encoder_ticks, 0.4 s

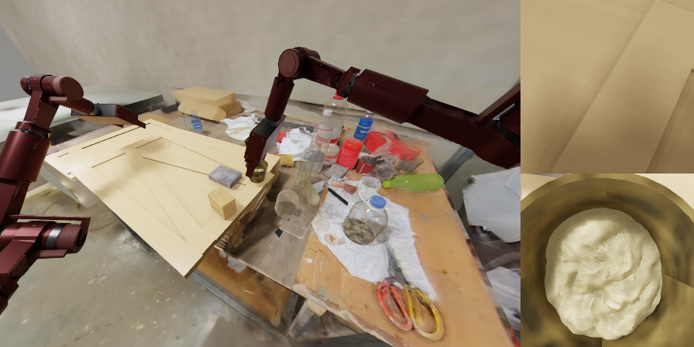R joints 38 93 1 -46 106 86 -17, 664 14 193, 10 25 -96, 92 -38 0, 92. L joints -13 71 -69 -52 -29 79 -1, 906 551 222, 74 -4 -67, -6 -100 -1, 91. Base. Camera 220 1 529, 77 0 -64, 0 -100 0
2485,3106,2064,1524,3250,3025,1856,92,1901,2859,1259,1462,1716,2945,2041,91,0,0,2048

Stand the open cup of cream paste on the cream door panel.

2542,3056,2088,1512,3281,3087,1838,92,1901,2860,1259,1462,1716,2945,2041,92,0,0,2049
